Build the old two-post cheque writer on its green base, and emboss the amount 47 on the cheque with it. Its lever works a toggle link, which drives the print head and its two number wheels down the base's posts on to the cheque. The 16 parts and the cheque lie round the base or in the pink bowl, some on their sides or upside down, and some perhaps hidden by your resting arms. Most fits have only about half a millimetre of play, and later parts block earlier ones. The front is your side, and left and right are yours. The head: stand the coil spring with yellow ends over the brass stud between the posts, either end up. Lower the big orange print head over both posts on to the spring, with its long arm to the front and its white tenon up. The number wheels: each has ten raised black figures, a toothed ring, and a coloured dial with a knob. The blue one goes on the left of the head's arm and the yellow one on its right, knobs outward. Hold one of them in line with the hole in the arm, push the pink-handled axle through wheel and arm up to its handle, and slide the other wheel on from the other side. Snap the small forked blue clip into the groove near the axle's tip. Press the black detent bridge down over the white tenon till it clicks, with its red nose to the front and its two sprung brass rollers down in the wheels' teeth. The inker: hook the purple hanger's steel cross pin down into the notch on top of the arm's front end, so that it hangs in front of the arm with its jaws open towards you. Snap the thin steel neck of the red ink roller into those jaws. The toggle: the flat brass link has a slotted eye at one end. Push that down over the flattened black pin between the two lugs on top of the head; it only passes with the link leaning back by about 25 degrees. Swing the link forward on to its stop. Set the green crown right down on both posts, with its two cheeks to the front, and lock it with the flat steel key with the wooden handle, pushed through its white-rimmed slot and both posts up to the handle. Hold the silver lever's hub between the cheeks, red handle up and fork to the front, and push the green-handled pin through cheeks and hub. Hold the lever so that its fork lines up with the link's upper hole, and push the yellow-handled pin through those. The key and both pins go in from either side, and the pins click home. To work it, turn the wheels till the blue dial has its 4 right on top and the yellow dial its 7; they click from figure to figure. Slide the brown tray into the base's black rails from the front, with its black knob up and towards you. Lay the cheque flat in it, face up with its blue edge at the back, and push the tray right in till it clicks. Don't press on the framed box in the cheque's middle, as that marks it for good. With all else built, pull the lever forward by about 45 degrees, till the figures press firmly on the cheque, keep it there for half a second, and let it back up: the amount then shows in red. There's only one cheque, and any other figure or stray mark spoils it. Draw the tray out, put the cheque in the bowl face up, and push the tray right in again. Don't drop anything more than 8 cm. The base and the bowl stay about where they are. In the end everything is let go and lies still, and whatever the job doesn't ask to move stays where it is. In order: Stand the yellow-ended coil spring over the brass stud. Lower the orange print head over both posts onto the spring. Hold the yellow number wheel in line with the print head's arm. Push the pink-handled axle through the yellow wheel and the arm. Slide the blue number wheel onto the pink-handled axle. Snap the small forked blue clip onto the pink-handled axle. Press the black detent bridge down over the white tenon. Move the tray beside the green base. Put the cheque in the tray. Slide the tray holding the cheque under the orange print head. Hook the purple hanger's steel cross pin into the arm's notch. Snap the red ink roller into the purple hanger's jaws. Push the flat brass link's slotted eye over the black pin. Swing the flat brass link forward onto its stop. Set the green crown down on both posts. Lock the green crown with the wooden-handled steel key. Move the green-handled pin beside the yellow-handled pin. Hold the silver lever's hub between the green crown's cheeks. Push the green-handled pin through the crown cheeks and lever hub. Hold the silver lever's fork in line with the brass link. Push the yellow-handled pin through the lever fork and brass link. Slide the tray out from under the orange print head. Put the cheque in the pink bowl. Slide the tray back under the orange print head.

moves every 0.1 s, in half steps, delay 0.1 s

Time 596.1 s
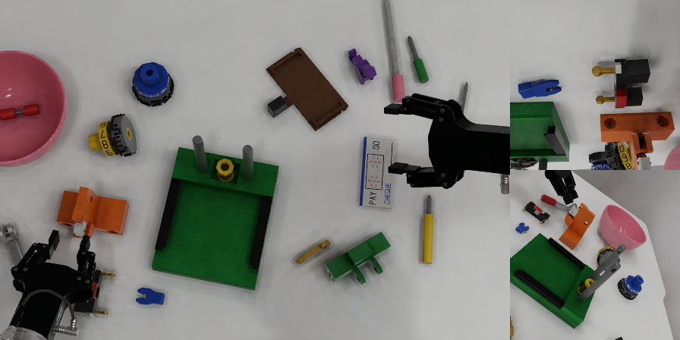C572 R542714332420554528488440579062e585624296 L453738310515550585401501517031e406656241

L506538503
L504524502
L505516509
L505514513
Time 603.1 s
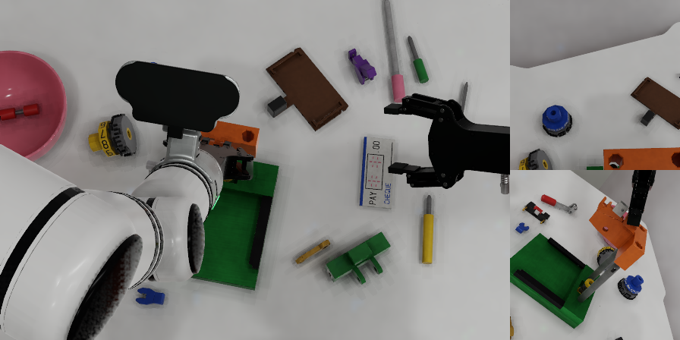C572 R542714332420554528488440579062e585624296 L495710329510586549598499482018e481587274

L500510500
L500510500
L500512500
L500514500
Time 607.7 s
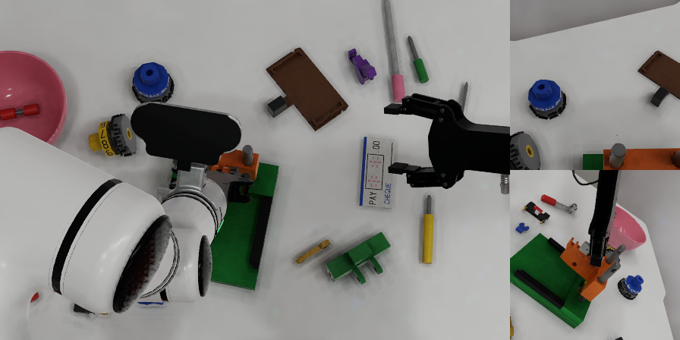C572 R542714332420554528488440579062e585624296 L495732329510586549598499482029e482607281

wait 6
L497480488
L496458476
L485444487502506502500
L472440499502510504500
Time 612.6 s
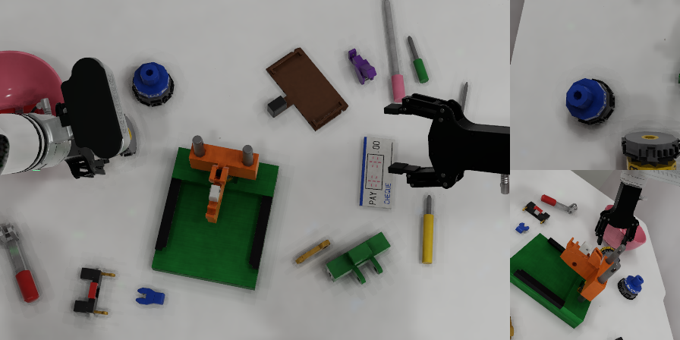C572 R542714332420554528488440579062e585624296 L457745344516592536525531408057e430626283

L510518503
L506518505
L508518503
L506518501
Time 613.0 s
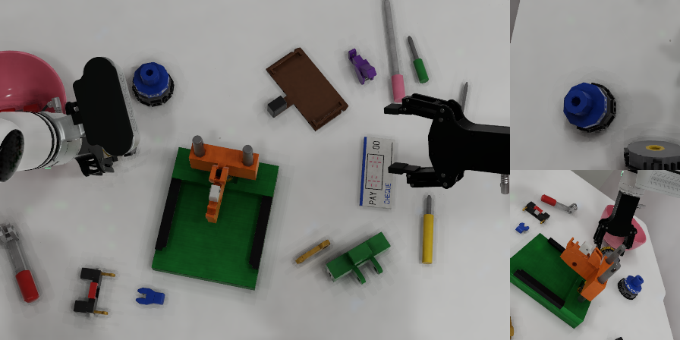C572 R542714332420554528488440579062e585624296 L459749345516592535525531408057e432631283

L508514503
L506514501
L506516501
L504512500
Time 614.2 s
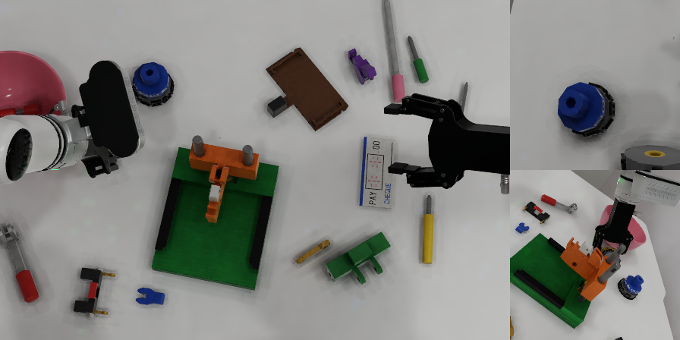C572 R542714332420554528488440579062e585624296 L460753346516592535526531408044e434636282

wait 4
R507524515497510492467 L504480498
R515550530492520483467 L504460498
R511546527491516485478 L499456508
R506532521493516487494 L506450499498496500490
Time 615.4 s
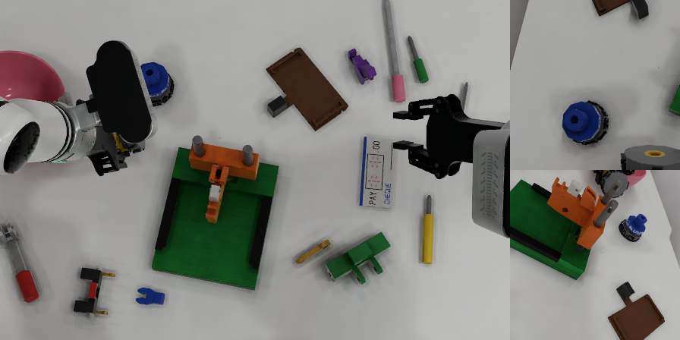C572 R546726339439570538496450586030e578621298 L465738341515594531531525408044e437618286

R503514510493518485500 L543444474490486501490
R499508506497510492500 L523466486494494501490
R501510508497516488500 L506486501495454489490
R507520511492526479500 L498498500488410475490
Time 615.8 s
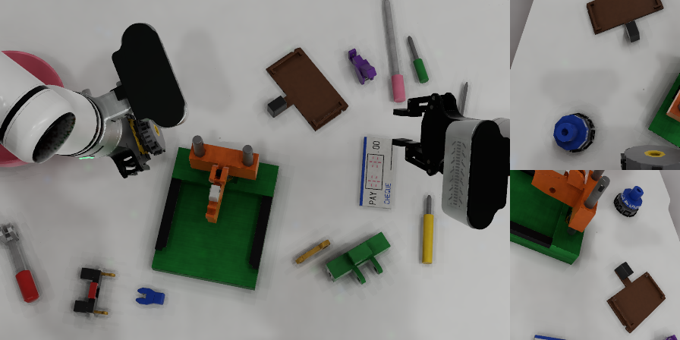C572 R547729341450576542502453588030e572616299 L470730337512596527545519413044e444608287

R497510508473554507500 L504498502489402471490
R494500503460578538500 L502498502489398471490
R508500503458586544500 L502498502489398473490
R512502501458586542500 L504498502489400471490
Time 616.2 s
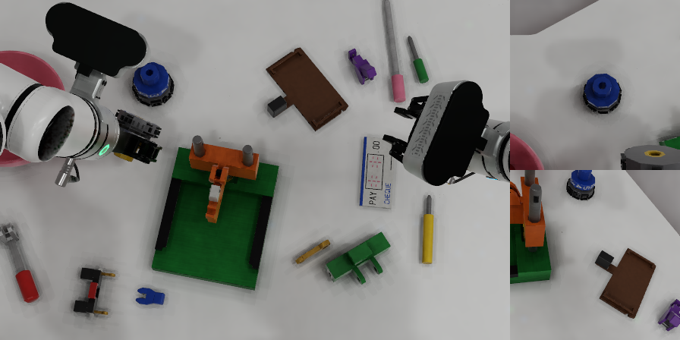C572 R546731342459580543547478586030e570613299 L470730337511596527594498467044e448606287

R506500501458584544500 L504498504489400471490
R506500501457584546500 L502498504487400471490
R513510507476562516500 L502498502487400471490
R517520514491538485500 L500498502489398473490
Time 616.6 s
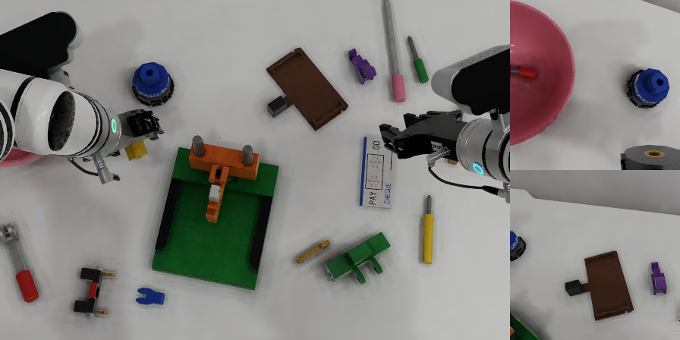C572 R547731343461581544588519542030e576612298 L470730337512596527587477543044e451605287

R505530515492532479500 L502498502489398473490
R504536518494530479500 L504498502489400471490
R508546523496526482500 L519482486487434485490
R507554527498524484500 L539464472486468499490
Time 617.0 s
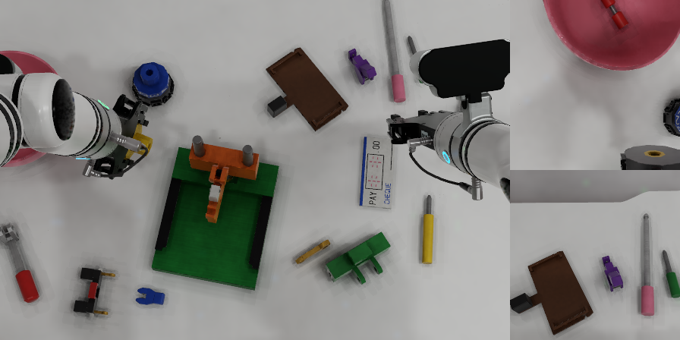C572 R551737347484587547598508518030e560613299 L470730336511596526531472591044e456604287

R510550521497520486500 L547460470488482503490
R499530506497508492500 L543462468485484505490
R496510498 L544460464484480504490
L543464472488484503490
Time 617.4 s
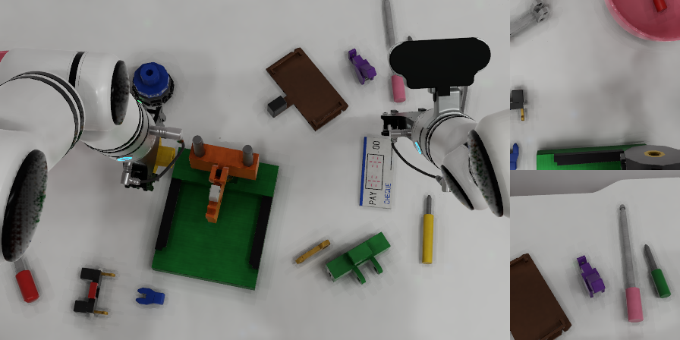C572 R552745351496588547600500507029e550621297 L479722329506598517514483598044e469598284

L541466472488484503490
L543466466486480503490
L545466468488482501490
L524480482494492501490
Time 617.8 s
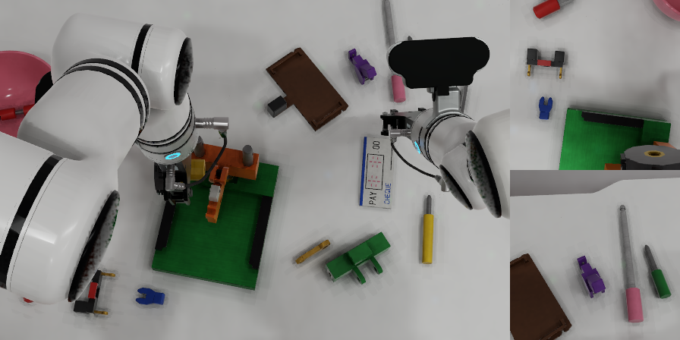C572 R552745351497588547600500507029e549621297 L488715322503600507500493600044e478595279

L519490486496496502490
L524494482496492502490
L528494481496494502490
L524494484496496502490
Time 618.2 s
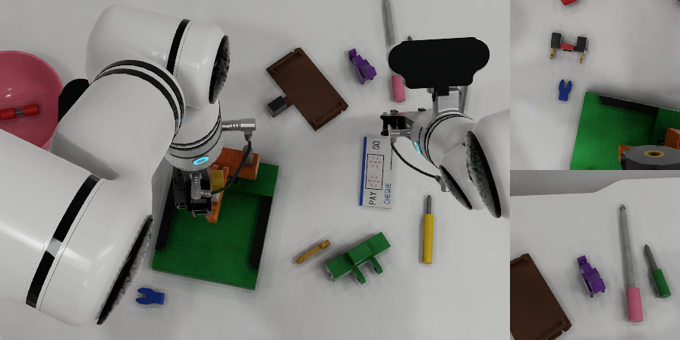C572 R552745351497588547600500507029e549621297 L492713318501600503495497600044e482594277

L519496488
L515496489498496500490
L513496489
L513498491498496500490
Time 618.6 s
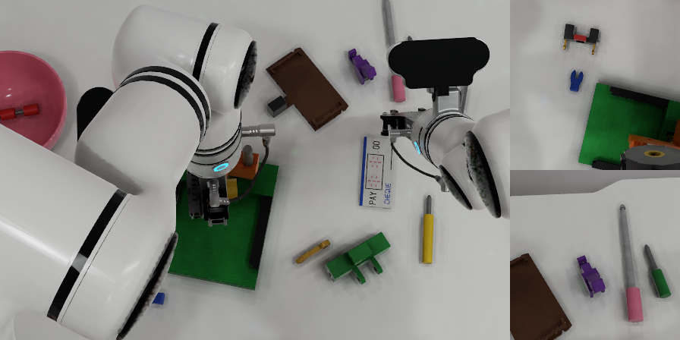C572 R552745351497588547600500507029e549621297 L496712316500600502492499600044e484594276

L515498491
L515496491
L509496495
hold
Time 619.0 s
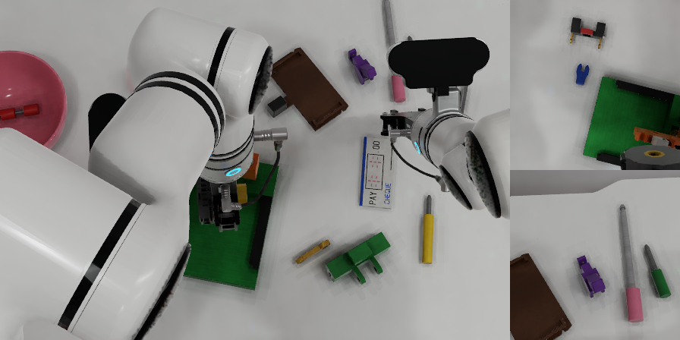C572 R552745351497588547600500507029e549621297 L498712314500600501491499600044e486594275

hold
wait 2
R500512522
R498522540
R500524538
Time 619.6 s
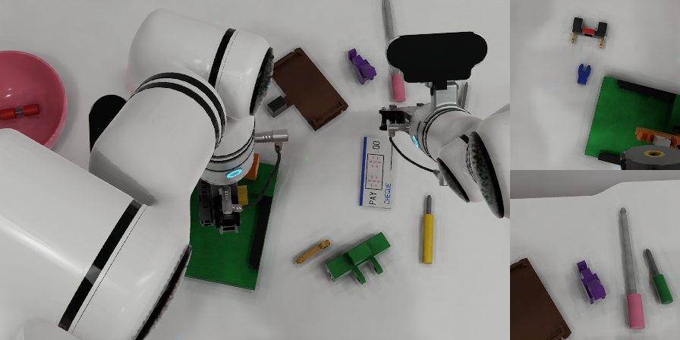C572 R552746354497588547600500507029e551623297 L498712314500600501491499600044e486594275

R502518516
R503518510
R499520512
R501520510
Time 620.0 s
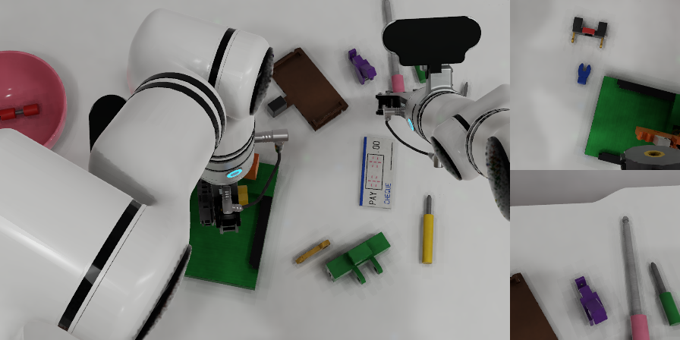C572 R552750359497588547600500507029e554628297 L498712314500600501491499600044e486594275

R501516506
R501514506
R502510504
R502512502
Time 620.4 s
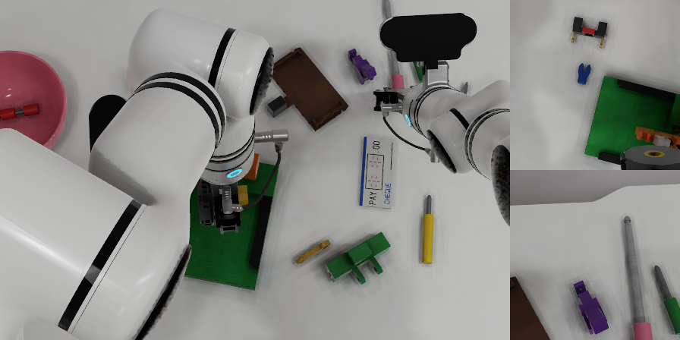C572 R552752361497588547600500507029e556632297 L498712314500600501491499600044e486594275

R502514504
R500514504
R502510500500500500471
R500504498500500500471
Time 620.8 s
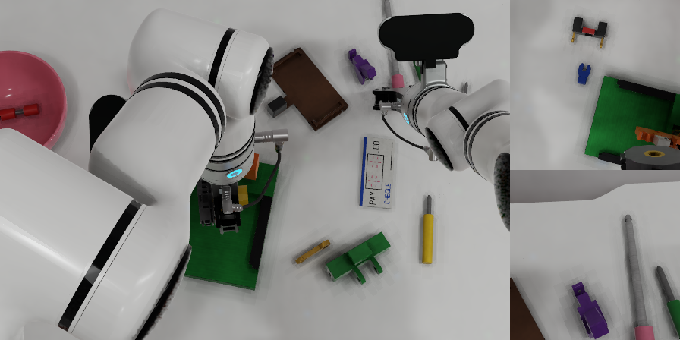C572 R552754362497588547600500507024e558635296 L498712314500600501491499600044e486594275

R500502500500500500483
R500500500500500500487
R500500500500500500487
R502502498500500500487
R502500500
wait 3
R500476498
R500450496
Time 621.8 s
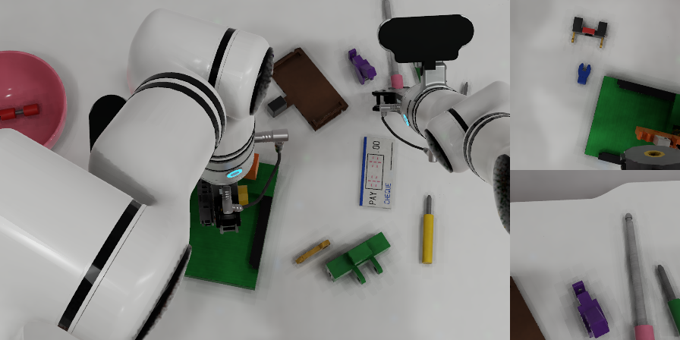C572 R552754361497589546600500507014e558634296 L498712314500600501491499600044e486594275

R494424477500492504490
R488414455497486510490
R488416437493478513490
R488416437494474518490
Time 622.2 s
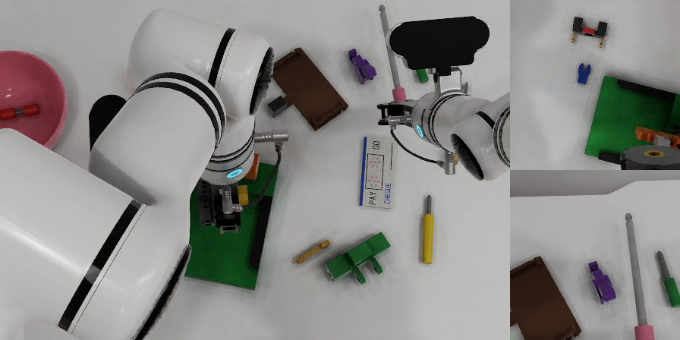C572 R549742351489590542599505515014e562618298 L498712314500600501491499600044e486594275

R497426443494474520490
R503438448492472519490
R514466475509444495490
R531494495529418471490
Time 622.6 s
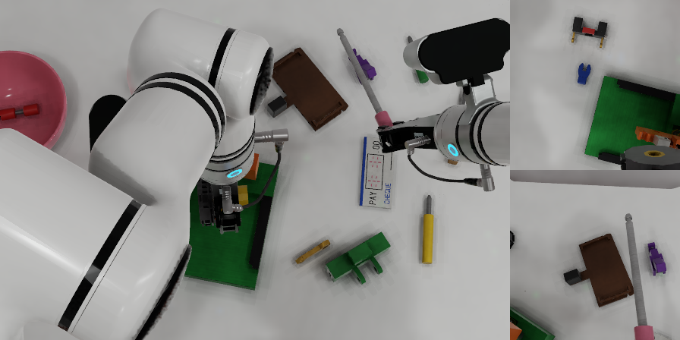C572 R545728339469589533590517541014e587607295 L498712314500600501491499600044e486594275

R510502499533406465490
R500498502533404465490
R508502503534406463490e500498500
R508502503535406465490e490494503
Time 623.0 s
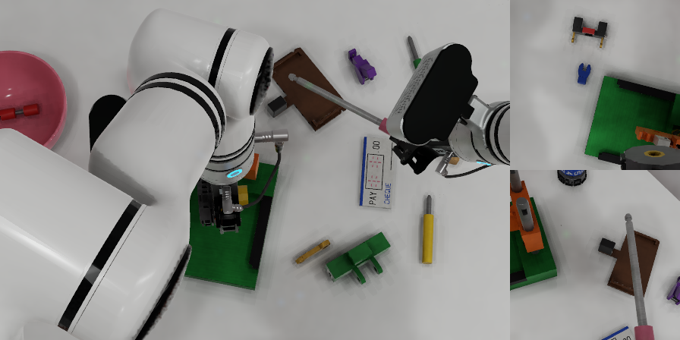C572 R547728338469589532541482589014e594608292 L498712314500600501491499600044e486594275

R494474473521440488490
R494474473499482508490e582528458
R501464466493482513490e617558427
R518456433489484515490
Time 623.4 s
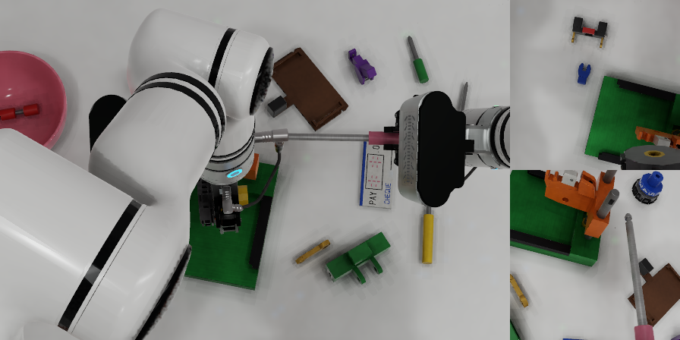C572 R543722335460587529500468595014e602609288 L498712314500600501491499600044e486594275

R517448403487484515490
R495448427491488511490
R485460450495494508490
R486478475
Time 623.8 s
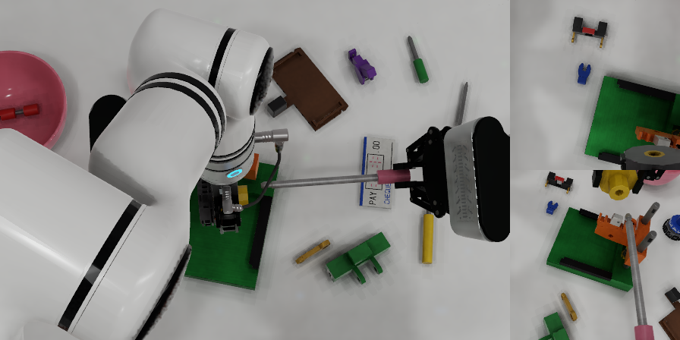C572 R543712320449584518491474596014e616611275 L498712314500600501491499600044e486594275

R500494496
R504498504
hold
hold
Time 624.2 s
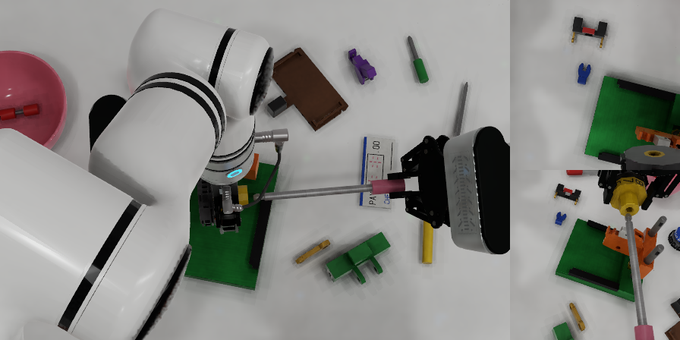C572 R542710318448584517491474596014e617610274 L498712314500600501491499600044e486594275

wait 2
R498502502500500502490
R496504502500500504490
R498506498
R500504496
R496502498
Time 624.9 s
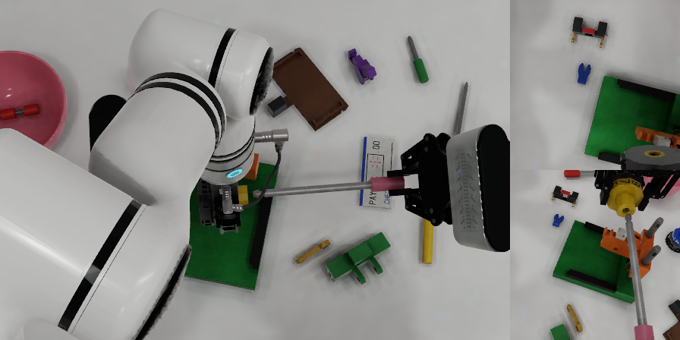C572 R541710318447583518491474596014e617611274 L498712314500600501491499600044e486594275

R490502497
R488502497
R488500497
R486500497 L502500500
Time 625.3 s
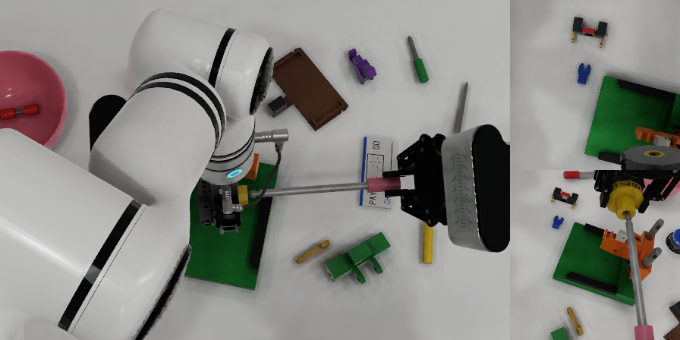C572 R540710318447583518492474596014e616611275 L498712314500600501491499600044e486594275

R484500496
R482500498 L504500500
R486500499
R486500497
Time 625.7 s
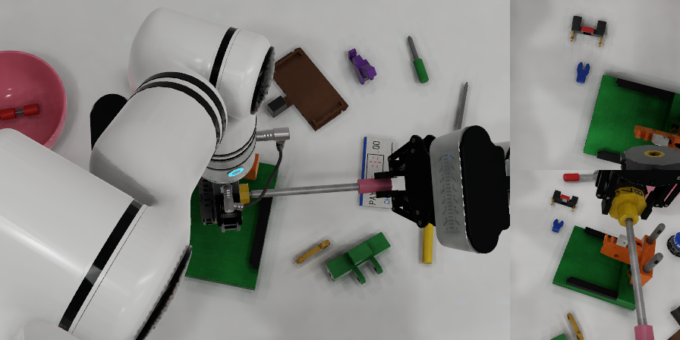C572 R538710318447583518492474596014e615610276 L499712314500600501490499600044e486594275

R484500496 L502500498498498500490
R482498496500498502490 L504500498
R488500499
R488500497
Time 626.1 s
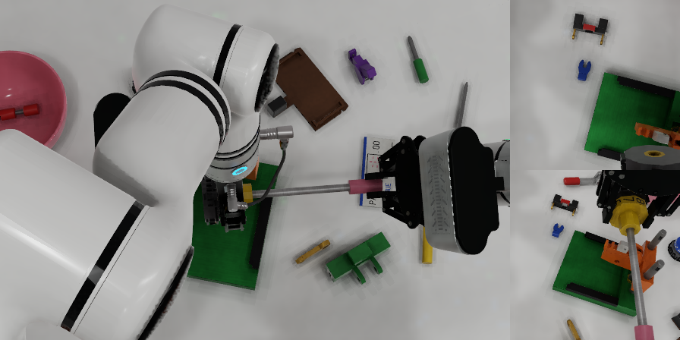C572 R535710318447583518492474596014e614610278 L499711314501600500490500599044e486594275

R484500496
R482500498
R480498498
R480498498
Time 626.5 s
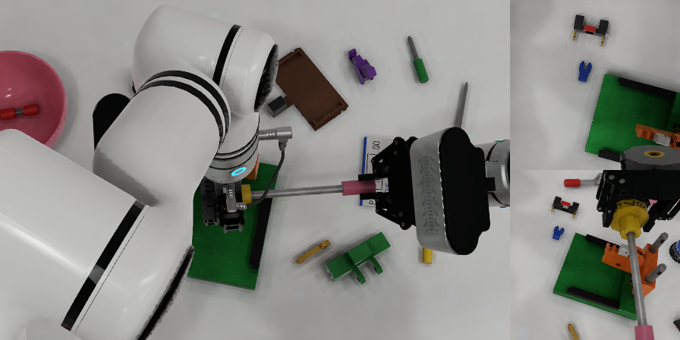C572 R534710317447583517492475596014e613609279 L499712314500600500490500599044e486594275

R480498498
R480498498
R478498498
R478498496
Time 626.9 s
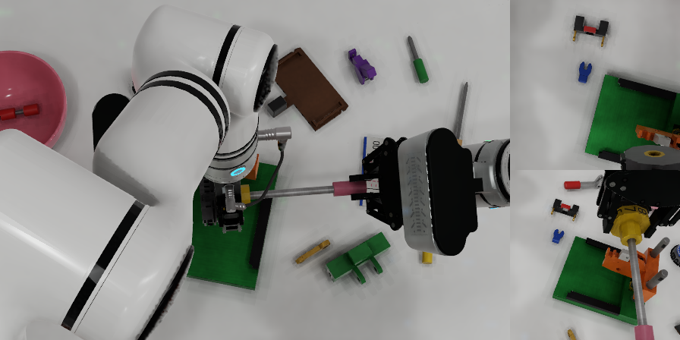C572 R531710317447583517492475596014e611609281 L499712314500600500490500599044e486595275

R478498498
R478498498
R478498498
R478496496
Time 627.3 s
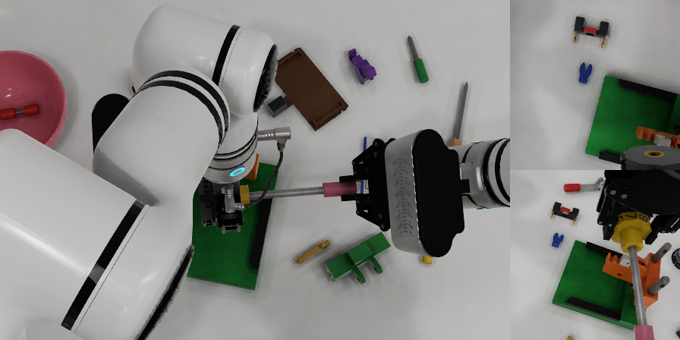C572 R529711317447583517492475596014e608608283 L499712314500600500490500599044e486595275

R476496496
R478496498
R476496498
R478498498
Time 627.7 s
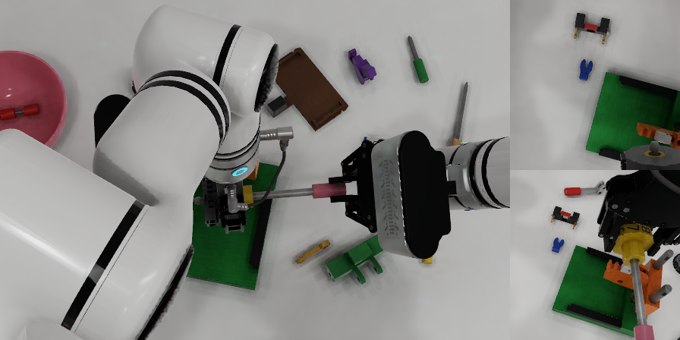C572 R526710317447583517492475596014e606606285 L499712314501600500489500599044e486595275

R478498498
R478498498
R478496498
R480496498
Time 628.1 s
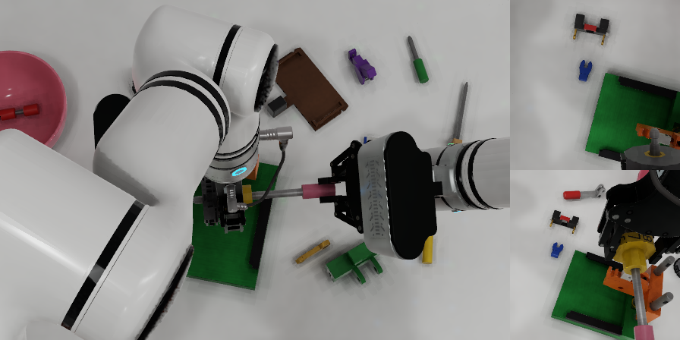C572 R523710316447583517492475596014e603605287 L499712314501600500490500599044e486595275

R480496498
R478498496
R478498498
R478496498
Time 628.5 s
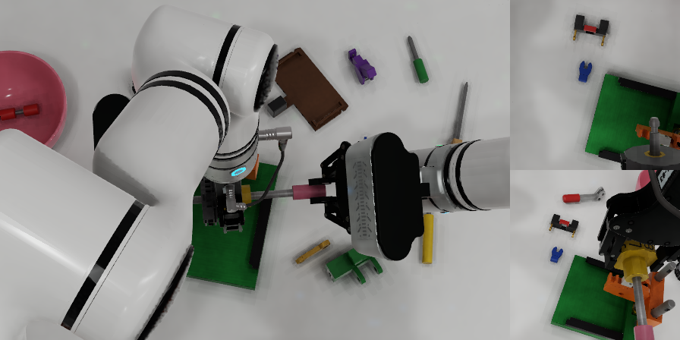C572 R521710316447583517492475596014e599603288 L499712314500600500490500599044e486595275

R478496498
R480496498
R480496498
R478498498
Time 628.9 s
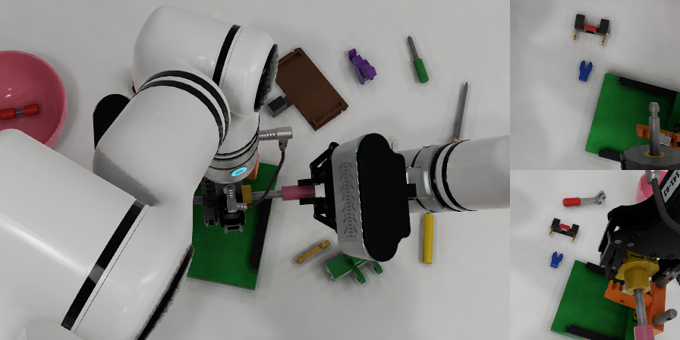C572 R518710316447583517492475596014e595601290 L499712314500600500490500599044e486595275

R478498498
R478496496
R478496496
R478496498
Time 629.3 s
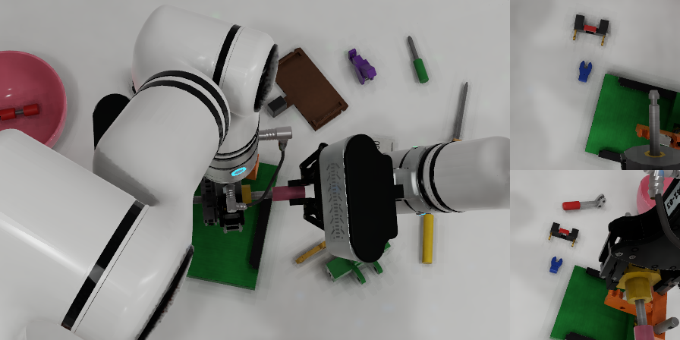C572 R515710316447583517492475596014e589599292 L499712314500600500490500599044e486595275

R478496498
R478498498
R480498496
R480498496
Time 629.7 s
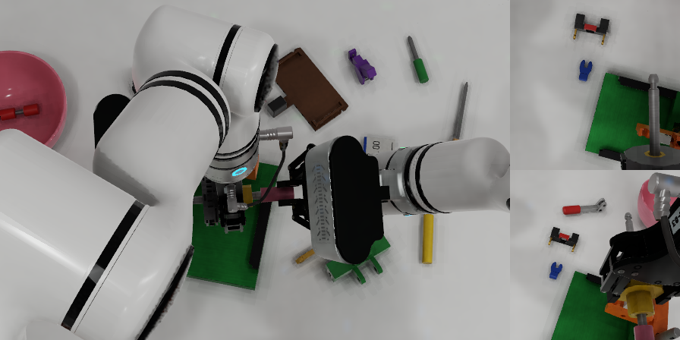C572 R512710315447583517492474596014e583596293 L499712314501600500490500599044e486595275

R480498496
R480498496
R490498499 L496502500
R498500500500498500490 L492502499
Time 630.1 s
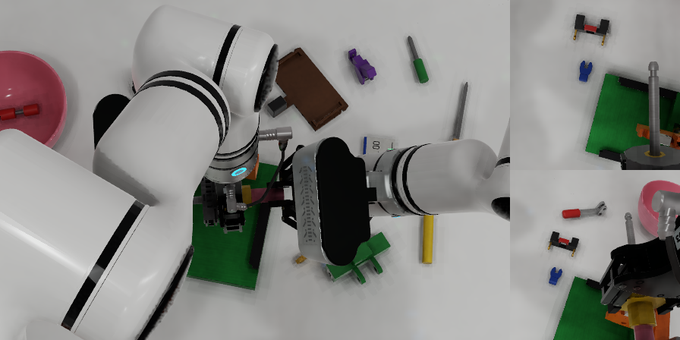C572 R510710315447583517492475596014e578594294 L499712314500600500490500599044e486594275

L496500502
Re494496499
Re492496501
L496502500
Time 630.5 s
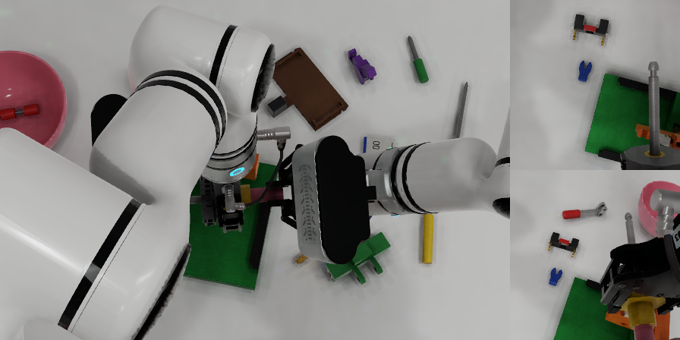C572 R510710315447583517492475596014e578594294 L499712314501600500490500599044e486594275

L494502499
L496502500
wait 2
Re494498499 L498500500
R500500500e500500500 L500500500
hold
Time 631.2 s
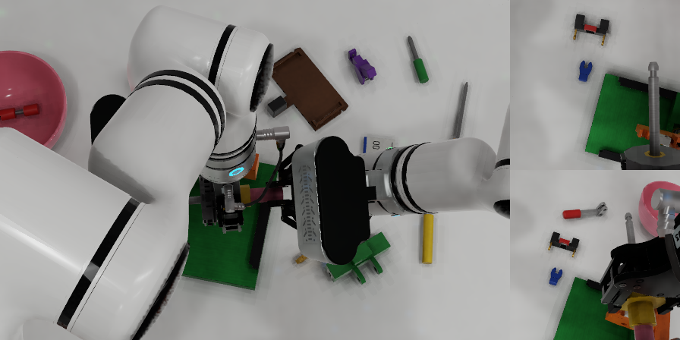C572 R510710315447583517491475596014e578594294 L499712314501600500489500599044e486594275

hold
hold
hold
L500500500500500500514
L500500500500500500507
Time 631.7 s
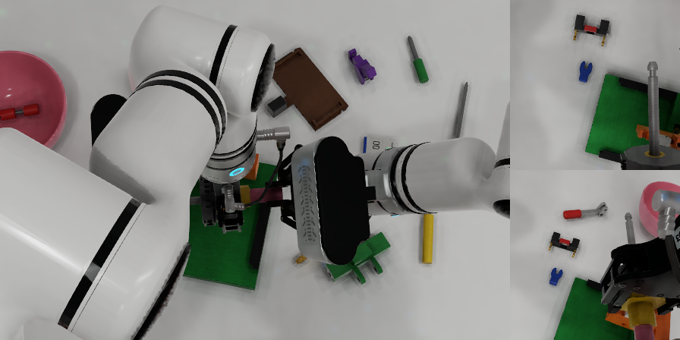C572 R510710315447583517491475596014e578594294 L499712314501600500489500599044e486594275

L500500500500500500505
hold
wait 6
R530506503498504500490 L496484502500498498500
R560510504494506499490 L492466503
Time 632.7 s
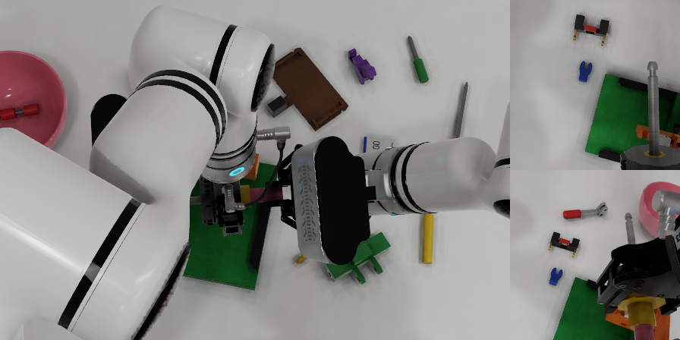C572 R510710315446583517491475596014e579594294 L499711314501600500489500599051e485594275

R580516506492508497490 L491458505502496496500
R574526505490508497490 L473474509505490492500
R556528503492504499490e479500506 L456488518507484487500
R540530498492506503490 L448496519505480484500
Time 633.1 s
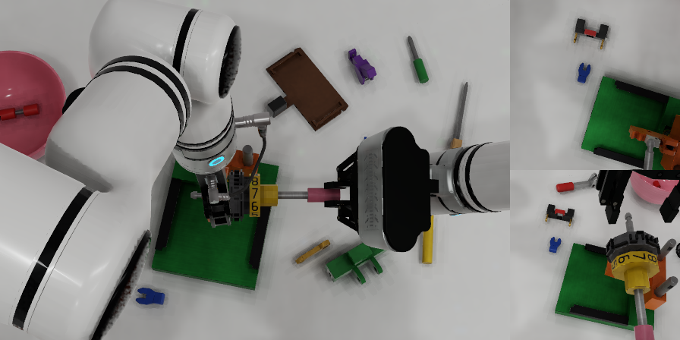C572 R526715316449585516499480598014e583595293 L495706316505600503484498599051e480588275

R549548495486514501490 L456498516505478484500
R545556496486514499490 L465498513506478482500
R537558493486512501490 L469498511504480482500
R523564490486514501490 L471498511504478482500
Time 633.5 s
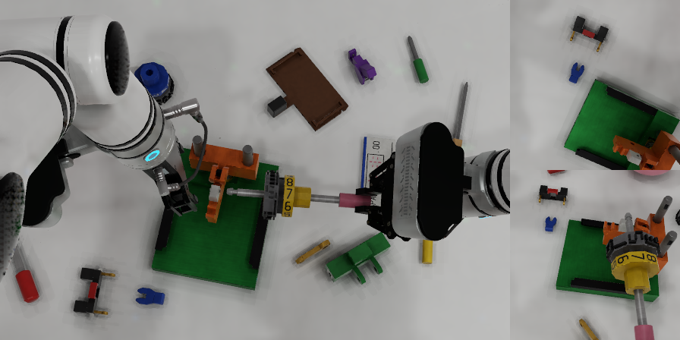C572 R535724317450586514508489599014e583601295 L486705319516598508470497595051e467583277

R507572487486512499490 L477498510504478482500
R497568486488512501490 L481500508502480484500
R477554490492508501490 L481500508502478480500
R457546492494506501490 L481500506504474474500
